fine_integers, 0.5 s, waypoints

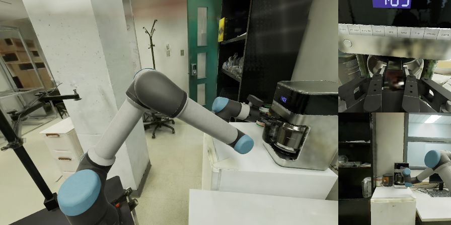R 831 -141 194, 77 -54 -33, -58 -82 0, 29. Camera 132 -419 527, 41 82 -39, 88 -47 -8
83063,-14080,19414,22078,-6998,15609,2867

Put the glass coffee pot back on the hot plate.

83153,-14162,18685,22087,-6993,15569,46
